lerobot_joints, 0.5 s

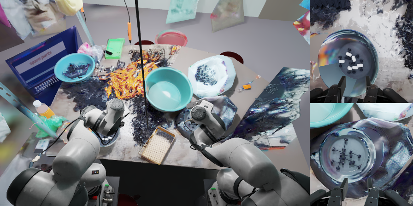R joints -3 -33 34 -163 -14 146 26, 385 -259 238, 40 -27 -88, 14 -92 35, 40. L joints 6 -35 -32 -164 0 136 -18, 338 311 208, 14 28 -95, -5 -96 -29, 40. Camera -176 13 1264, 55 3 -83, 3 -100 -1
{"right_j1.pos": -2.8, "right_j2.pos": -33.5, "right_j3.pos": 33.9, "right_j4.pos": -162.8, "right_j5.pos": -13.9, "right_j6.pos": 146.4, "right_j7.pos": 26.4, "right_grip.pos": 45, "left_j1.pos": 6.3, "left_j2.pos": -35.0, "left_j3.pos": -32.2, "left_j4.pos": -164.2, "left_j5.pos": 0.3, "left_j6.pos": 135.6, "left_j7.pos": -18.2, "left_grip.pos": 45}

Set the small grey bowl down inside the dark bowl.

{"right_j1.pos": -16.6, "right_j2.pos": -14.8, "right_j3.pos": 53.1, "right_j4.pos": -150.9, "right_j5.pos": -31.2, "right_j6.pos": 142.5, "right_j7.pos": 45.5, "right_grip.pos": 45, "left_j1.pos": 15.9, "left_j2.pos": -16.8, "left_j3.pos": -47.1, "left_j4.pos": -155.5, "left_j5.pos": 11.2, "left_j6.pos": 135.1, "left_j7.pos": -33.8, "left_grip.pos": 45}
